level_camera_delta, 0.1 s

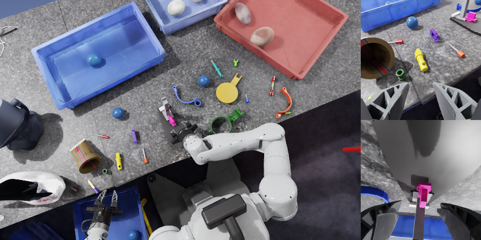R -11 1178 266, -36 73 59, -82 6 -57, 54. L -323 1132 -63, 2 60 80, 99 11 -11, 33. Camera 1257, 0 97 24, 100 0 0

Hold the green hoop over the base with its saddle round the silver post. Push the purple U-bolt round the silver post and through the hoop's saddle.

R510496504500494496508 L503502508499506505499
